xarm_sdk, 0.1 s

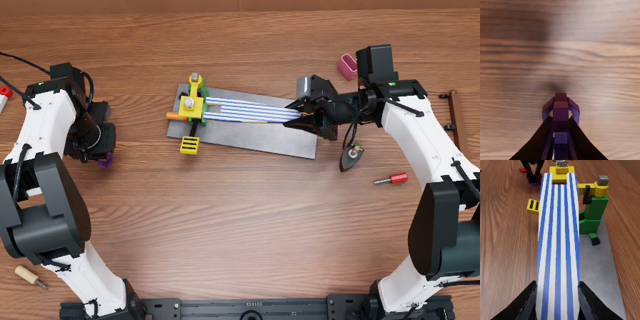R 373 -79 168, 11 86 -50, 99 -12 2, 30. L 340 329 53, -8 -2 -100, 3 -100 1, 9. Camera 27 32 912, 33 -1 -95, -2 -100 0
right.set_servo_cartesian([373.5, -79.2, 168.0, 177.4, -59.8, 85.5])
right.set_gripper_position(274)
left.set_servo_cartesian([339.6, 329.2, 52.7, 179.2, 4.5, 1.5])
left.set_gripper_position(79)

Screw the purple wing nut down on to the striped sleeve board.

right.set_servo_cartesian([373.5, -79.2, 168.0, 177.4, -59.7, 85.5])
right.set_gripper_position(0)
left.set_servo_cartesian([355.7, 307.2, 113.0, 178.5, -0.8, 11.7])
left.set_gripper_position(0)
